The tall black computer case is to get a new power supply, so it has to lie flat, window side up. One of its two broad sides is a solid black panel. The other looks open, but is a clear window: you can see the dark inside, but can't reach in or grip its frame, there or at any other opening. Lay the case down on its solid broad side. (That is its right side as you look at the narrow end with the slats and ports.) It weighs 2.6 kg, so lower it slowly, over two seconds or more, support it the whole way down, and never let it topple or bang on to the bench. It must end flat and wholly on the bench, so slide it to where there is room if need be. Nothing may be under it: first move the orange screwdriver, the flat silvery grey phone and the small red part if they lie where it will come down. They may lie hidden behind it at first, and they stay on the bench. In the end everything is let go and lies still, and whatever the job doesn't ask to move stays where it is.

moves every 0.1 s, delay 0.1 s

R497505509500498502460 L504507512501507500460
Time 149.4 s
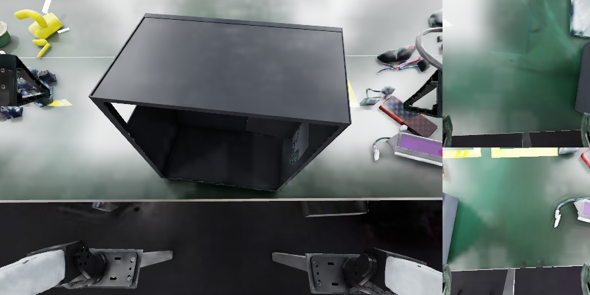C564 R595567301501590544600501496098 L419562306501587550600501497098

R493511517499496504460 L508515525501514500460
R493511518499496504479 L509517525501515500460
R488514522499494506500 L513521528500518500475
R485514527500493507500 L516519531501521500487
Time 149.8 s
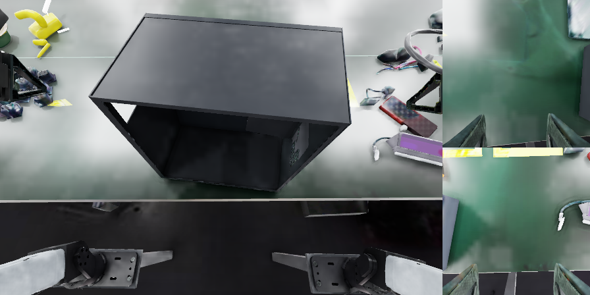C564 R595570305498591542600503498057 L419566312504586550599502489042

R485513525500493507500 L516517528501520499500
R484516526499493507500 L517520529501522499500
R483516529500492508500 L518520531502524499500
R484513526500492507500 L518517527502522499500
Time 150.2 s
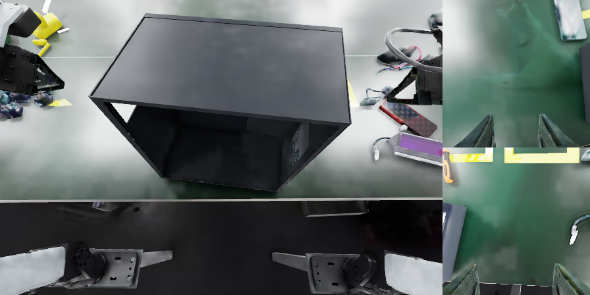C564 R592575313491591541600508503056 L422572322512586549596502473035

R483515527499492508500 L518519528502523499500
R482514530500491508500 L519518532503524499500
R484509528502492507500 L518515528503522499500
R483507531503491507500 L519514531504523499500
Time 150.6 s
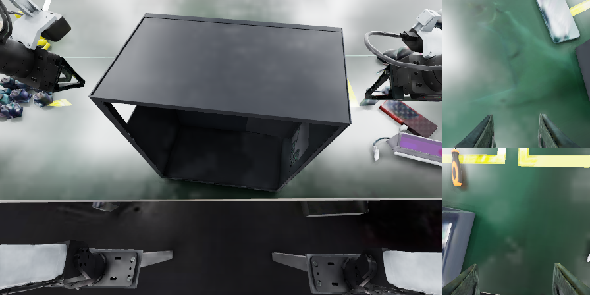C564 R589583321482592535598516507056 L425580331522587545589500455035

R482504534504490508500 L519508536507524499500
R484502532505491507500 L517504533508521499500
R482505533504490508500 L519508533507523499500
R480505535504490508500 L521509534507524499500
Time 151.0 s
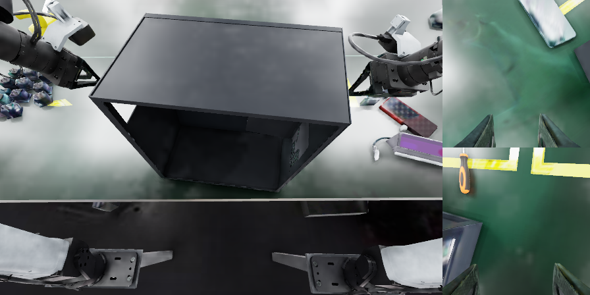C564 R586589329474591532597523512056 L429587340531586540579500439035

R482502532505491507500 L520506530507522499500
R479506530504490508500 L522511528506523498500
R477507532504489509500 L524511530507524498500
R478503528505490508500 L522507524506521498500
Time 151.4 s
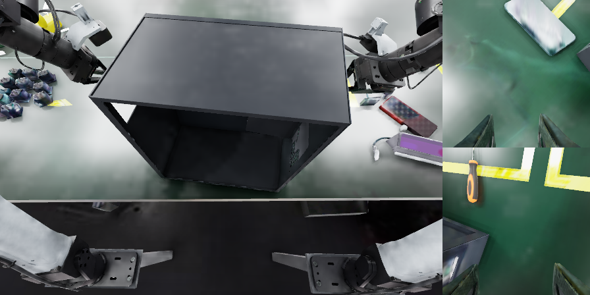C564 R582595338466590529594530517056 L433592349538585536566502425035

R475508526505491508500 L527512521505522498500
R472508526505491508500 L530513523506523498500
R475505523505492507500 L528510521506521498500
R475507520503493506500 L531515517504519498500
